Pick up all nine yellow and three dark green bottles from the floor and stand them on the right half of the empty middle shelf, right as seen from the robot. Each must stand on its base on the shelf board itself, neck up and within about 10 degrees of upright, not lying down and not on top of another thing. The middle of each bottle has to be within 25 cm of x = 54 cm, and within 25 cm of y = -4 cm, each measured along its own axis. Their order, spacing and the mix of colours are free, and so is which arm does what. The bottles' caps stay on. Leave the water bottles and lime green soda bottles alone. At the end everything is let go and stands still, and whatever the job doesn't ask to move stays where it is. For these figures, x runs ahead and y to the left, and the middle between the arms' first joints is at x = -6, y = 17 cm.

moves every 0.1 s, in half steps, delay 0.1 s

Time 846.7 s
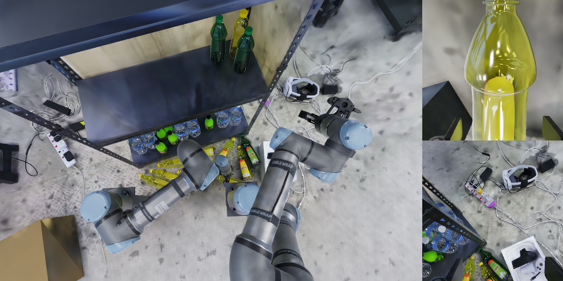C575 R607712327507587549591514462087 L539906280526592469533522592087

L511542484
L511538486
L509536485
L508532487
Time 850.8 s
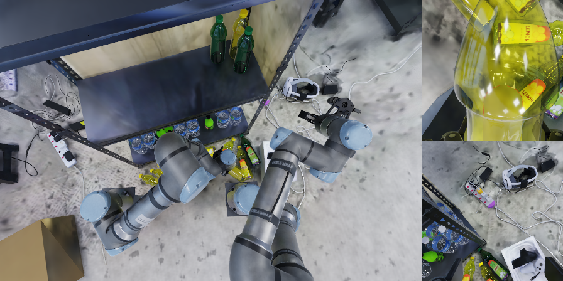C575 R607712327507587549591514462087 L532840295510599498555496584068

L448278556540534513490
L446278556542534513490
L446278558543534511490
L444280557543534511490
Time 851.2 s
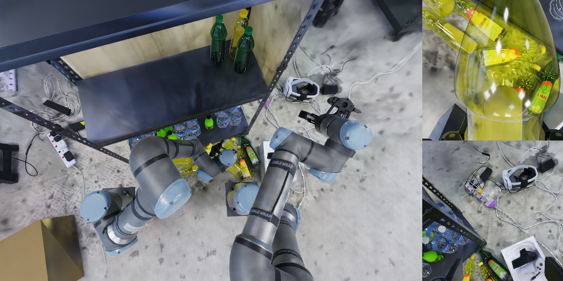C575 R607712327507587549591514462087 L526814302505599513567486573068

L443280559543534511490
L441282559542534513490
L441282561542534513490
L439282563542534513490
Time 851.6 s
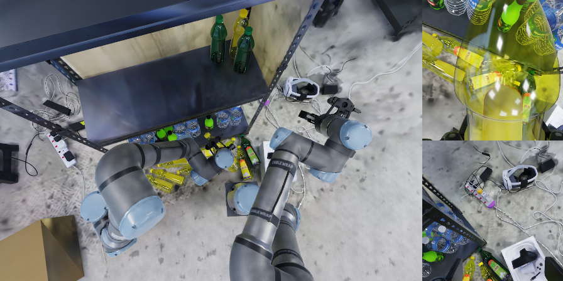C575 R607712327507587549591514462087 L519788309503595530577478560068

L438282566544534514490
L435284570544534514490
L435286574544534516490
L432288578546534516490
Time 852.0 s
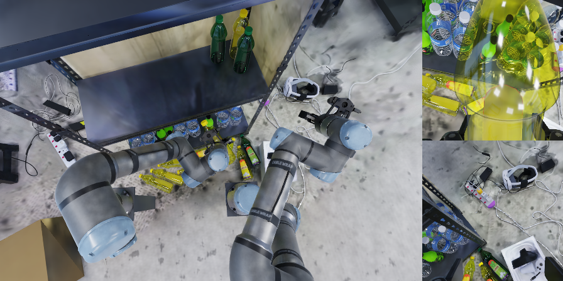C575 R607712327507587549591514462087 L512762317504589546586474544068

L431290584546536516490
L430292589548536516490
L428296599550536519490
L425302607550536519490
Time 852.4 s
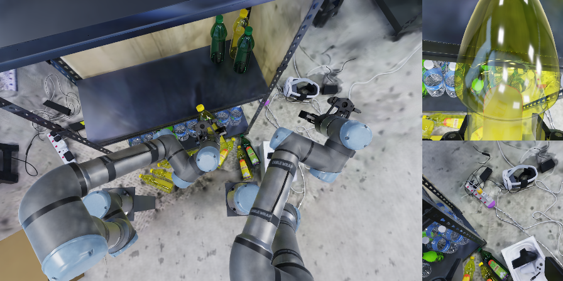C575 R607712327507587549591514462087 L504738327506579561593474525068

L423314621553534521490
L418324634555534522490
L417350654557534524490
L416374672558534526490
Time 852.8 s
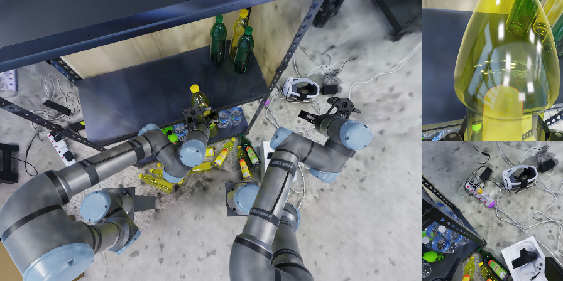C575 R607712327507587549591514462087 L495716341510565575597478505068

L421410689558532526490
L427440703556530526490
L441474703549526523490
L453498701543522520490
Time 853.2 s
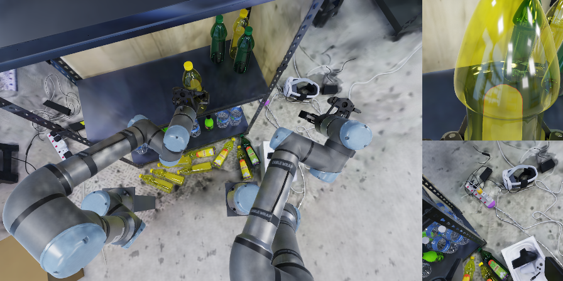C575 R607712327507587549591514462087 L487705363516548586599489488068

L473508684532516516490
L487516668525512510490
L500512642515506507490
L510508619510502504490
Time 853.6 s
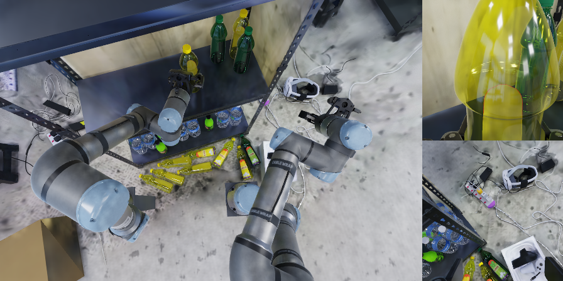C575 R607712327507587549591514462087 L483706385520537591598499479068

L508502583
L507498554
L503496529
L502496514
